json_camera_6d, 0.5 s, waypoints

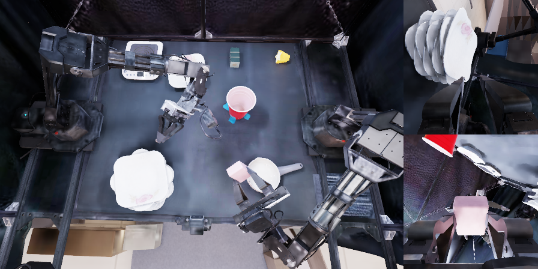R 107 108 613, -46 -79 41, -75 59 30, 35. L -114 13 654, -50 86 12, -23 0 -97, 20. Camera 805, -1 -35 -94
{"right": {"position": [0.107, 0.108, 0.613], "rotation": [0.479, 0.166, 0.862, -0.748, 0.591, 0.302], "gripper": 0.035}, "left": {"position": [-0.114, 0.013, 0.654], "rotation": [0.833, 0.516, -0.201, -0.235, -0.001, -0.972], "gripper": 0.020}}

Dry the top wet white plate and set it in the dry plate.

{"right": {"position": [0.107, 0.108, 0.610], "rotation": [0.448, 0.158, 0.880, -0.759, 0.587, 0.281], "gripper": 0.000}, "left": {"position": [-0.115, 0.017, 0.657], "rotation": [0.839, 0.507, -0.197, -0.205, -0.041, -0.978], "gripper": 0.019}}
